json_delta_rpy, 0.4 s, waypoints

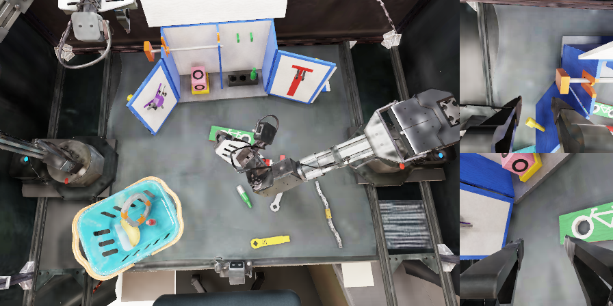R 54 23 115, 77 37 -52, -14 -69 -71, 38. L 275 264 293, 0 -1 -100, 4 -100 1, 32. Camera -182 14 814, 25 -1 -97, -5 -100 -1

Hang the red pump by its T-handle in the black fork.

{"right": {"position": {"x": -23.7, "y": -54.5, "z": -3.1}, "rotation": {"roll": 4.7, "pitch": 21.3, "yaw": -13.8}, "grip": 0.73}, "left": {"position": {"x": 0.1, "y": 0.1, "z": 0.1}, "grip": 0.51}}
